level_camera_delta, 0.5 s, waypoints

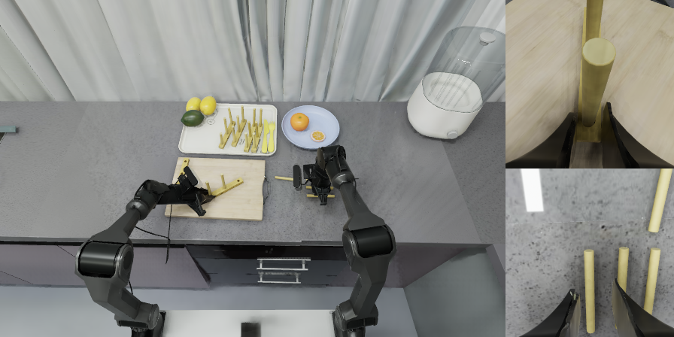R 189 892 511, -1 99 11, 2 -11 99, 24. L -170 909 500, 60 71 37, 52 1 -85, 18. Camera 942, -2 83 56, 100 3 0

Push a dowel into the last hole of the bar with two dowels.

R500544500489500498499 L501502498500501501482
